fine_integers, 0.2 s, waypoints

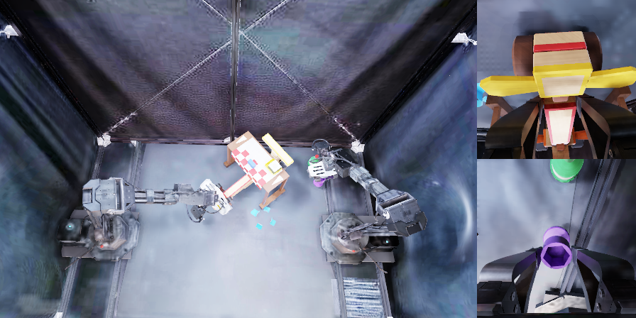R 235 -377 74, -1 -1 -100, 21 -98 1, 35. L 157 18 59, 32 -38 -87, 77 64 0, 31. Camera -228 6 1245, 42 -3 -91, 1 -100 3
23468,-37725,7417,31153,3268,-143,3532,15693,1804,5920,11335,23988,-2960,3109

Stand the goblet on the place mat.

24416,-32715,16417,31050,4636,173,2320,15631,1733,5926,11462,23998,-2979,1798
